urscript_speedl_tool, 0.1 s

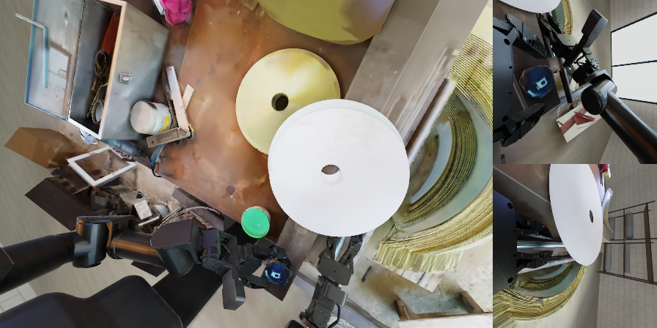R 35 670 -245, 28 50 82, 95 0 -32, 31. L -144 589 -395, 59 61 -53, -66 0 -75, 105. Camera 707, -39 91 -11, 92 40 0

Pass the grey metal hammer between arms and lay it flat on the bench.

speedl(in_tool([-0.015, -0.001, 0.077, 0.00, 0.00, 0.00]), a=5) # right
rq_move(182) # right
speedl(in_tool([-0.051, -0.028, -0.236, -0.02, 0.04, -0.01]), a=5) # left
rq_move(0) # left
